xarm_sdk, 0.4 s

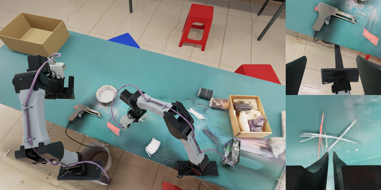R 309 -9 34, 3 3 -100, 68 73 4, 8. L 274 351 305, 46 -1 -89, -2 -100 0, 87. Camera -135 -22 978, 53 0 -85, 0 -100 0
right.set_servo_cartesian([309.5, -8.7, 33.9, 177.7, 0.1, 136.9])
right.set_gripper_position(74)
left.set_servo_cartesian([274.2, 351.1, 305.4, 179.7, -27.5, -1.1])
left.set_gripper_position(850)

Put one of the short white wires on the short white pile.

right.set_servo_cartesian([306.8, -10.7, 28.4, 178.9, 0.2, 136.7])
right.set_gripper_position(64)
left.set_servo_cartesian([274.3, 351.1, 305.6, 179.7, -27.6, -1.2])
